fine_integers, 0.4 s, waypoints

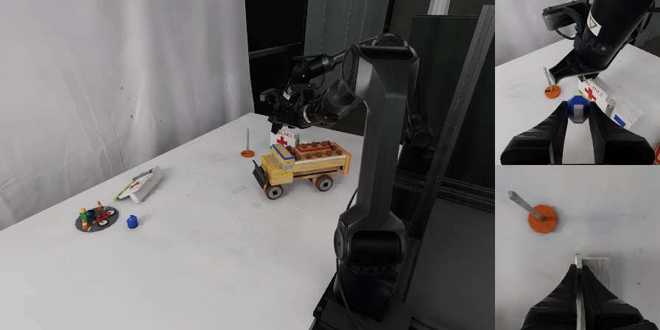R 446 -190 100, 38 1 -93, -3 -100 -2, 5. L 342 -98 179, 71 -53 -46, -62 -78 -5, 23. Camera -47 715 497, 50 -73 -47, -83 -56 0
44619,-18991,10014,-30722,450,-5983,502,34217,-9780,17857,23075,-8435,14244,2307

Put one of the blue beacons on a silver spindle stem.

44619,-18991,10015,-30722,450,-5983,0,34575,-16902,15739,22352,-9390,13018,0
